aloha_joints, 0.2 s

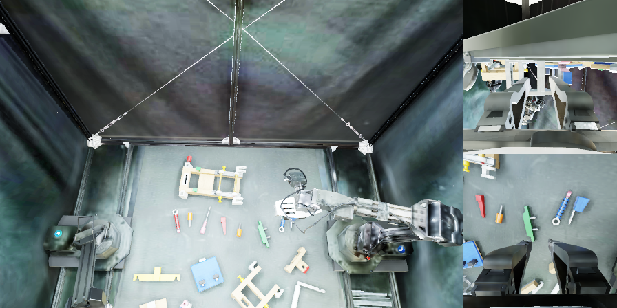R joints -15 -22 33 0 66 70, 68 -189 184, 7 19 -98, 11 -98 -19, 20. L joints -65 48 -3 59 96 -141, -267 144 35, 75 -60 -26, 62 78 1, 26. Camera -215 28 1236, 44 -2 -90, 1 -100 3
[-1.140, 0.844, -0.048, 1.032, 1.684, -2.456, 0.42, -0.267, -0.375, 0.570, -0.004, 1.147, 1.216, 0.33]

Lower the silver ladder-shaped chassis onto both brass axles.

[-1.135, 0.829, -0.037, 1.038, 1.688, -2.462, 0.43, -0.267, -0.375, 0.570, -0.004, 1.147, 1.216, 0.34]
